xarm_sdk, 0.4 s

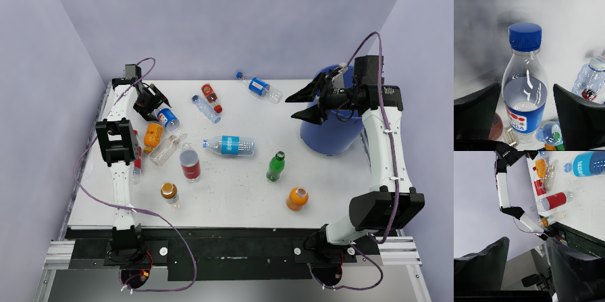R 320 -173 357, 41 79 -45, -23 -39 -89, 55. L 561 284 35, 38 -25 -89, 56 -70 44, 74. Camera -174 15 951, 51 0 -86, -1 -100 0
right.set_servo_cartesian([320.0, -173.0, 356.5, -116.8, 1.2, -28.3])
right.set_gripper_position(511)
left.set_servo_cartesian([561.3, 284.3, 34.6, 154.0, -7.3, 42.1])
left.set_gripper_position(692)

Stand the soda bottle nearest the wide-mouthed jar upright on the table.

right.set_servo_cartesian([319.9, -173.0, 356.9, -116.8, 1.1, -28.3])
right.set_gripper_position(509)
left.set_servo_cartesian([561.3, 283.7, 34.5, 154.0, -7.3, 42.1])
left.set_gripper_position(314)
